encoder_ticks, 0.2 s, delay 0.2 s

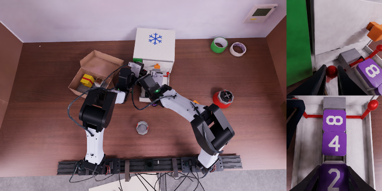R joints 36 109 71 -27 22 39, 382 -38 68, 53 -7 -84, -11 -99 1, 40. L joints -19 127 61 43 22 -5, 498 17 56, 70 -62 -36, -58 -78 22, 17. Camera 29 34 894, 36 -1 -93, -2 -100 0
2458,3288,2851,1741,2297,2486,40,1827,3493,2743,2539,2294,1995,17

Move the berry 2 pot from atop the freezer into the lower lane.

2458,3300,2834,1773,2295,2489,20,1827,3493,2743,2539,2294,1995,0
